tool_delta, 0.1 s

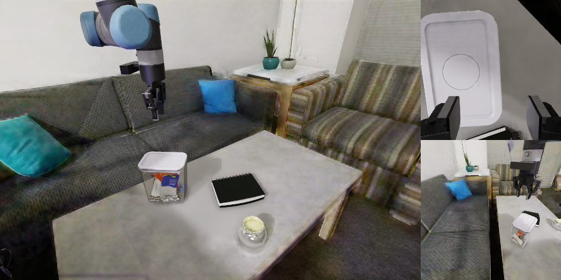R -179 246 655, -1 100 0, 14 0 99, 45. Camera 572, -1 48 88, 100 2 0

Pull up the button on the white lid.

R488466579500500494459
